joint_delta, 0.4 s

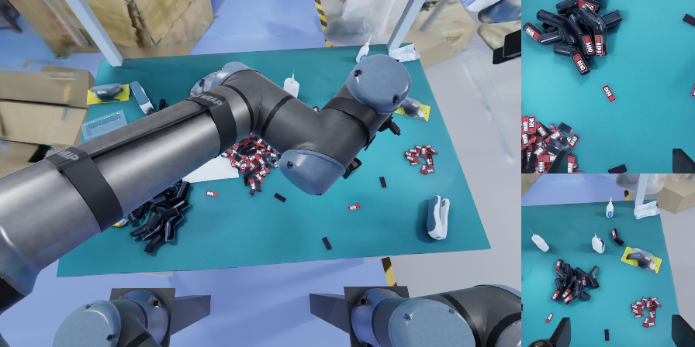R joints -82 -60 -104 -77 86 5, 395 -395 463, 49 1 -87, 3 -100 0, 88. L joints -131 -101 -102 -60 97 15, 370 -152 191, 17 0 -99, -81 -57 -14, 87. Camera 82 -2 761, 39 0 -92, -1 -100 0

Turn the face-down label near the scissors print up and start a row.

L414269707475461604488
